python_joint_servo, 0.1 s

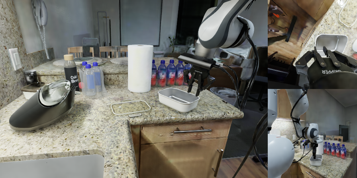R joints 9 2 3 -144 4 154 72, 481 109 104, 11 5 -99, 88 47 12, 36. Camera -73 533 360, 91 -23 -36, -24 -97 1
arm.servo_j([0.165, 0.036, 0.050, -2.518, 0.077, 2.681, 1.249])
arm.gripper.move(0.036)

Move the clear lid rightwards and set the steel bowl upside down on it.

arm.servo_j([0.180, 0.109, 0.080, -2.394, 0.063, 2.588, 1.065])
